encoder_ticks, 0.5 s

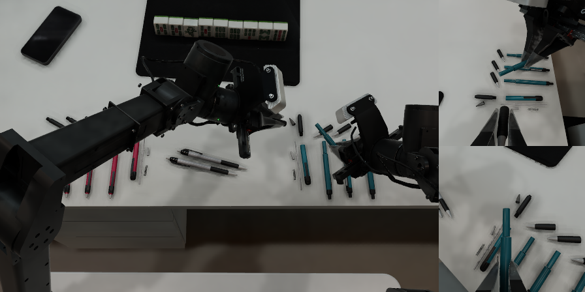R joints -2 77 41 -25 -31 -27, 302 -225 87, 43 50 -75, 58 -79 -19, 11. L joints -39 114 82 -13 39 31, 336 -100 137, 3 -84 -54, -100 -6 4, 10. Camera 0 1 850, 37 0 -93, 0 -100 0
2029,2926,2520,1760,1692,1744,11,1608,3346,2986,1898,2486,2405,10

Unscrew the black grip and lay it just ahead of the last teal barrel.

1982,2860,2447,1803,1880,1884,0,1547,3413,3017,2021,2378,2296,0
